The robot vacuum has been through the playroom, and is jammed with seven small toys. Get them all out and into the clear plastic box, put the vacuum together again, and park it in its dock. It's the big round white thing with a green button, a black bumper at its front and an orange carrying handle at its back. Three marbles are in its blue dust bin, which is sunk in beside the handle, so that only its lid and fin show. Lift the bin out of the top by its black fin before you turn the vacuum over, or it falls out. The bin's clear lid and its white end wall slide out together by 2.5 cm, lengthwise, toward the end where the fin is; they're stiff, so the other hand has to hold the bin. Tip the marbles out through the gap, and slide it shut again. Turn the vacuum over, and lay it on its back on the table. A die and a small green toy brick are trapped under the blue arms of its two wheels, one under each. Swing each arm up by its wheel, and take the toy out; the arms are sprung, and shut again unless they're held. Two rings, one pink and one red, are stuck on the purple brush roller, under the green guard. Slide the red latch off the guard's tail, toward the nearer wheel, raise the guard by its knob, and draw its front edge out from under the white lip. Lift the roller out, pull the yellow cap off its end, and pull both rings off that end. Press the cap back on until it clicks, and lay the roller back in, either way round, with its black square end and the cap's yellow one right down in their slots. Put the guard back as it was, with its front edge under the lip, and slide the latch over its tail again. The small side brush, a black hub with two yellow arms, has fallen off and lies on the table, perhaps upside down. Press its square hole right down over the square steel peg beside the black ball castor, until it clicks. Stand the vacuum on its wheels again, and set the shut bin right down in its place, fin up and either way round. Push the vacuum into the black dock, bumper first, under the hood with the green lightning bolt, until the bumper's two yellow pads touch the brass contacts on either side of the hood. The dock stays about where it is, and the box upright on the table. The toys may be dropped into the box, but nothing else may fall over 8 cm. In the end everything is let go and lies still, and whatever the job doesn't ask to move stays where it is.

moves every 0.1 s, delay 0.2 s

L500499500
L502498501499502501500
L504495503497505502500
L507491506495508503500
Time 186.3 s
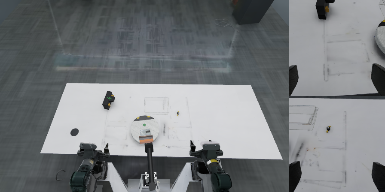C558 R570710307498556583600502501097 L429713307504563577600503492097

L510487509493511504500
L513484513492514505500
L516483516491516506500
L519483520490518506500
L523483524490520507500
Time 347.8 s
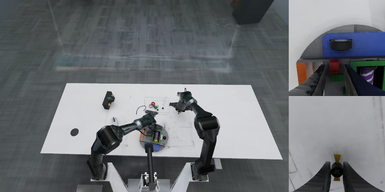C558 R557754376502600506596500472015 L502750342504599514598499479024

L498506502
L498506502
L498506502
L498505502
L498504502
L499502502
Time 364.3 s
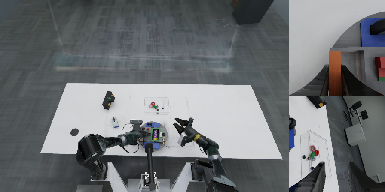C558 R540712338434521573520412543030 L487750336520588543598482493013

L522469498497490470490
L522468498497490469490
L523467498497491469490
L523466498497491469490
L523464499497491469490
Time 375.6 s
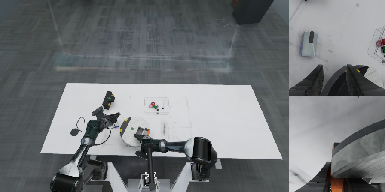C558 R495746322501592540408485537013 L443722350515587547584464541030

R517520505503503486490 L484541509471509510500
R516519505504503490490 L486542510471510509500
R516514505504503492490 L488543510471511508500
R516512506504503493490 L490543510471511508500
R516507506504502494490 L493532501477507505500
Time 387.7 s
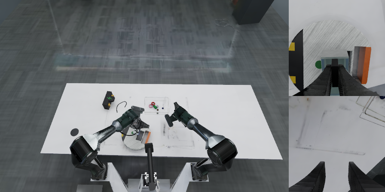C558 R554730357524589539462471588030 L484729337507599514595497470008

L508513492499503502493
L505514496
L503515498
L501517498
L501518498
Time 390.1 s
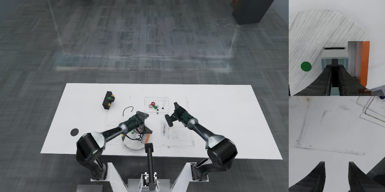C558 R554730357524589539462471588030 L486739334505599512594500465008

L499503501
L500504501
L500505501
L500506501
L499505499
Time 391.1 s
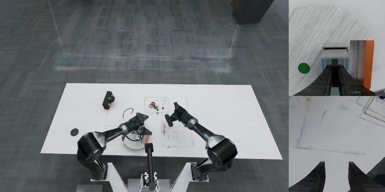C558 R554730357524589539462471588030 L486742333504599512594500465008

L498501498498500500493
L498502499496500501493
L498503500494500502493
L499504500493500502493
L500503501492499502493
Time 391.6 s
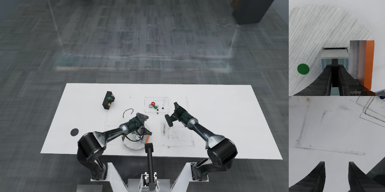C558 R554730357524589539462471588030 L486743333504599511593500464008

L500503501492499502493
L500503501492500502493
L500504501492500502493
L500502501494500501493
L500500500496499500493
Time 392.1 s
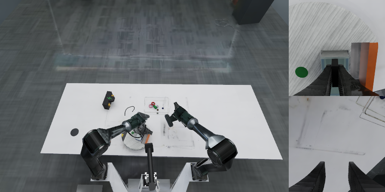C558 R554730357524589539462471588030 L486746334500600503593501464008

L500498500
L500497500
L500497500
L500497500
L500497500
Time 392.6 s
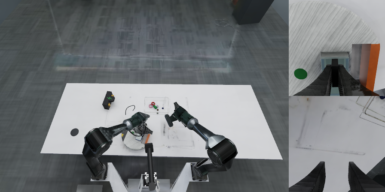C558 R554730357524589539462471588030 L486746334500600501594500465008

hold
hold
hold
hold
L501503500
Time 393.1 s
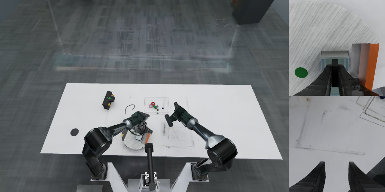C558 R554730357524589539462471588030 L486745334500600499594500465008

L501507500
L501509500
L501511500
L500512499
L500513499
L500510499
L500507499
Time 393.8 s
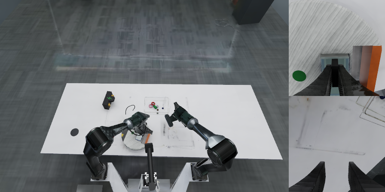C558 R554730357524589539462471588030 L486748334499600499594500465008

L500505499
L500504499
L500503499501501500519
L500503499501501500519
L499502500501500500515
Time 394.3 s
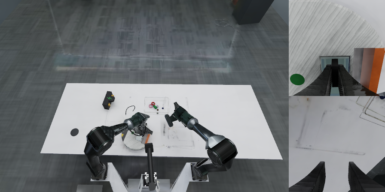C558 R554730357524589539462471588030 L486750334500600499594500465011

hold
hold
hold
hold
L502486496503500501500
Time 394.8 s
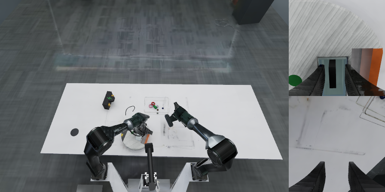C558 R554730357524589539462471588030 L486750334500600499594500465026

L504472493505500501500
L504472493505499501500
L511478490510499499500
L518486488514499497500
L519490488515499496500
L518491489513500495500
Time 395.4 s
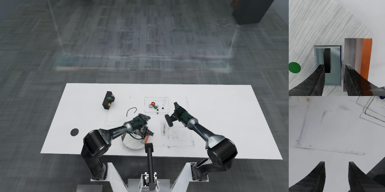C558 R554730357524589539462471588030 L489745329499600508594504466026

L515490492510500494500
L513490493508500494500
L512490494507500495500
L511491495506500495500
L510491496506501495500
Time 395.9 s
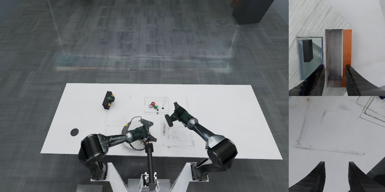C558 R554730357524589539462471588030 L493744325504598520594503466026

L510491496505501495500
L510491496505501496500
L509491497504500496500
L506491499503500497500
L504491501503500498500
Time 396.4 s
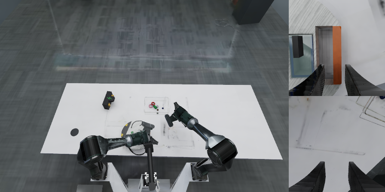C558 R554730357524589539462471588030 L496744322508596525594501465026

L503491502
L503492501
L503492501
L503493501
L502495501
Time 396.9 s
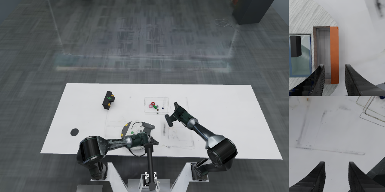C558 R554730357524589539462471588030 L496743322509596527594501465026

L501497501
L502497501
L502498501
L501499501
hold
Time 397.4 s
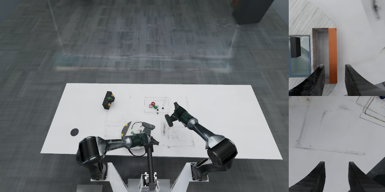C558 R554730357524589539462471588030 L497742322511596528594500465026

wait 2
L498513504
L496525508
L496534510
L498539510
L499533508
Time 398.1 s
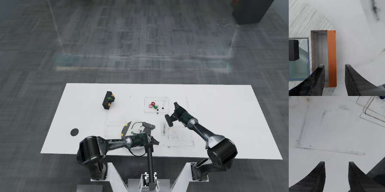C558 R554730357524589539462471588030 L497746324511595528593500464026

L499526506
L497517504
L496512502
L495509500
L495508500
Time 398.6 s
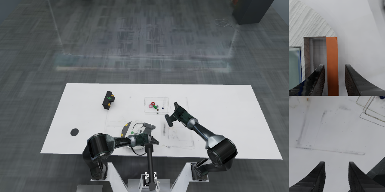C558 R554730357524589539462471588030 L498753326511595529593500464026

L495508499
L495508499
L496507500
L498504500
L499502500499499500474
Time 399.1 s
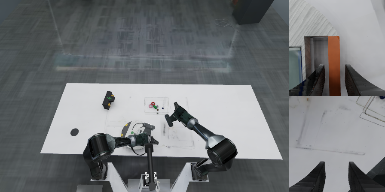C558 R554730357524589539462471588030 L497755326510595528594500465026

L500501500499500500474
L500500500499500500487
L500500500499500500488
L499500500499500500488
L491500500500507500490
L482500499500515500490
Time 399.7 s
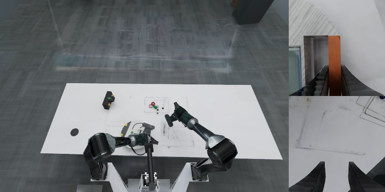C558 R554730357524589539462471588030 L497755326510596528594500465013

L475500499500521500490
L474500500500523500490
L476500500501523500490
L478500501501523500490
L480500502501522500490
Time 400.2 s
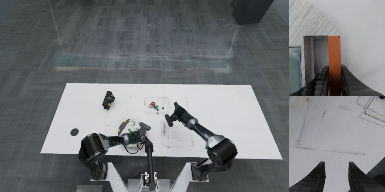C558 R554730357524589539462471588030 L488755327516596524583500444013

L482500502501522500490
L483500502500521500490
L484501502500520500490
L484500504500519500490
L484500504500519500490
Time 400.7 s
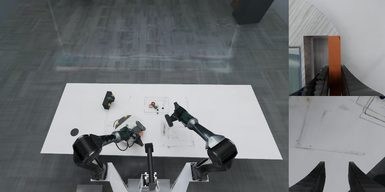C558 R554730357524589539462471588030 L480755329522596518564499423013

L484500506500520500490
L483500508500521500490
L483500512500523500490
L482500516499523500490
L482500522499524500490
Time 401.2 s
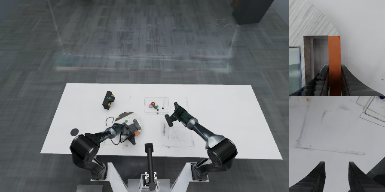C558 R554730357524589539462471588030 L473755333526596512541500409013

L483499526499524499490
L486499531499524499490
L488499535499523500490
L493499526499517500490
L496499527499515500490
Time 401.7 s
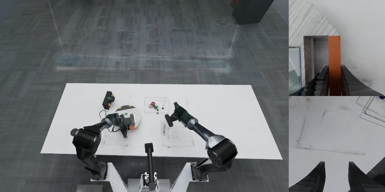C558 R554730357524589539462471588030 L464755347529596505514501401013

L497499529499514500490
L499498525499512500490
L501498528499510500490
L503498531498508500490
L503498527499507500490
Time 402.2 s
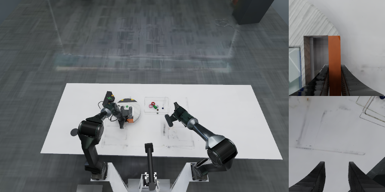C558 R554730357524589539462471588030 L462755360529596501501501400013

L506498529499502500490
L508498531499498500490
L509498526498497500490
L512498523499491500490
L516498521499486499490
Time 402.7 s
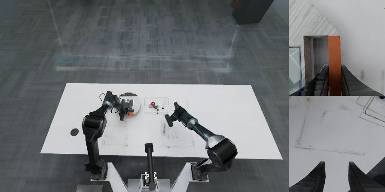C558 R554730357524589539462471588030 L463755375529596502502501400013

L518498514499481499490
L520498509499479499490
L521499504499478499490
L521499503499478499490
L521499501499478499490
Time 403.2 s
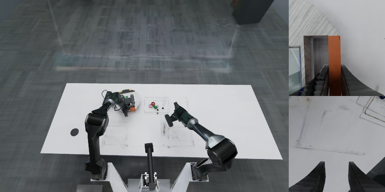C558 R554730357524589539462471588030 L466755381528596508527500404013

L520499501499478499490
L519499501499478499490
L519500502500479500490
L518500503500478500490
L517499504500478499490
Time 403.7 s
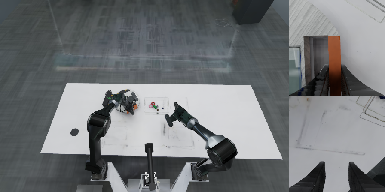C558 R554730357524589539462471588030 L471755384525596516556500417013

L515499505499478499490
L514499507499478499490
L512499508499477500490
L510499508499476500490
L509500508499476500490
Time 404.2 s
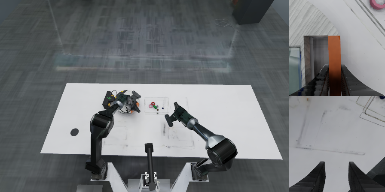C558 R554730357524589539462471588030 L475755387519596523578500437013

L508500508499476499490
L507500508499476499490
L506500508499478500490
L506500505499482500490
L503500503499487500490
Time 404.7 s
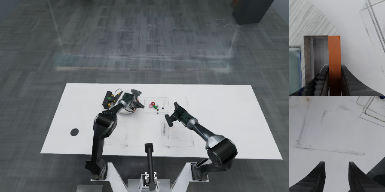C558 R554730357524589539462471588030 L477755391511596528593500464013

L500500502499490500490
L497500502499491500490
L497500502499491500490
L500500500499493500490
L501500499499495500490
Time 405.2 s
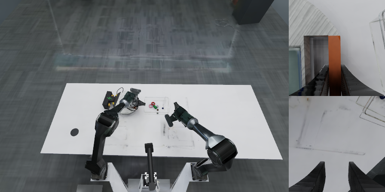C558 R554730357524589539462471588030 L477755393507595529597500477013

L501500498499497500490
L502500497
L502500497
L502501497
L501500498
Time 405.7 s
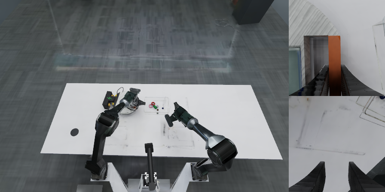C558 R554730357524589539462471588030 L476755394506595529598500480013

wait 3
L501499499
L500497500
L499496501
L499495501
L497495500
L495496499
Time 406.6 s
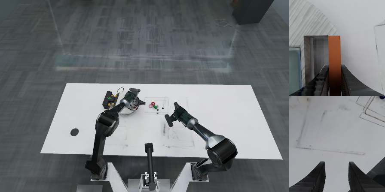C558 R554730357524589539462471588030 L476755394506596529598500481013

L494496498
L493496496
L491499497
L490501498
L489500499
L488499499
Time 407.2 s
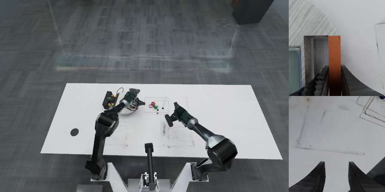C558 R554730357524589539462471588030 L475755393506596529598500481013

L489500497500500500490
L489500497
L489500497499499500490
L489500498
L491500498
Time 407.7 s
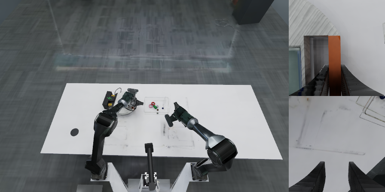C558 R554730357524589539462471588030 L472755393505596529598500482013

L491500498
L491500498
L491500498
L491500498
L491500498
L492500499500499500515
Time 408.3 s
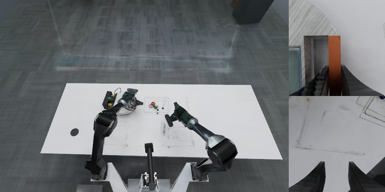C558 R554730357524589539462471588030 L472755393506595529598500481013

L493499501500498500515
L494499502500498500512
L500497502
L501497502
L501497502
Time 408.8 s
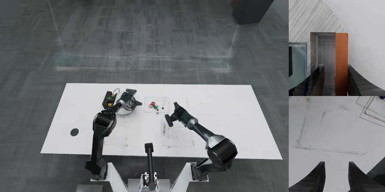C558 R554730357524589539462471588030 L470756392505596528599499483027

L501497502
L505498502501502500500
L509498501
L507477494
L506455488
L505436489
L505428493502503500500
L506450497502503500500
L507474500501503499500
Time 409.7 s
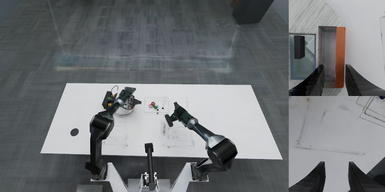C558 R554730357524589539462471588030 L469740389504596527599500484027

L507492500
L507498501
L508499501501503499500
L509499502502503499500
L509499502
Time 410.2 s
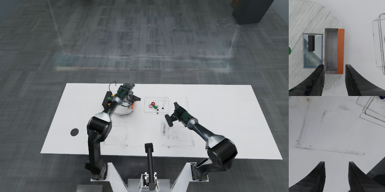C558 R554730357524589539462471588030 L468734388504596527599500483027

L508499502
L506499502
L505500501
L502500500
hold
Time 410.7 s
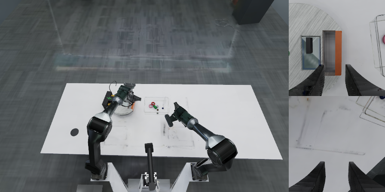C558 R554730357524589539462471588030 L470733389505596528598500482027

hold
hold
L502513501
L503525502500501500500
L504535502
L502542500498501501500
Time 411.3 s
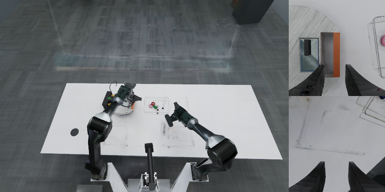C558 R554730357524589539462471588030 L471734390506595530598499481027

L502539501
L501536502
L500531504
L499529505
L498523504
